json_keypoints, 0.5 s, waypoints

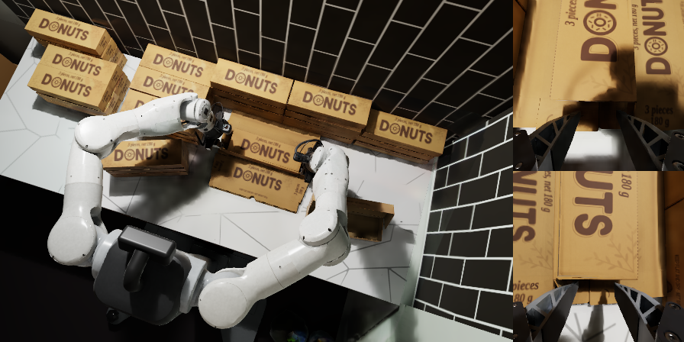R 502 -301 57, 15 25 -96, 99 4 16, 45. L 488 21 56, 1 -36 -93, -100 -4 1, 45. Camera 120 -238 1412, 21 7 -97, 33 -94 0
{"right": {"points": [483.9, -330.9, 172.3, 470.0, -302.5, 52.1, 533.9, -299.9, 62.8]}, "left": {"points": [487.6, 65.1, 167.5, 455.7, 20.0, 56.0, 520.9, 22.6, 55.4]}}

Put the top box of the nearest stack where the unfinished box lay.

{"right": {"points": [456.2, -318.5, 297.6, 443.3, -290.0, 177.4, 506.9, -287.5, 188.5]}, "left": {"points": [455.5, 80.2, 297.6, 424.5, 34.6, 186.2, 489.5, 37.5, 185.9]}}
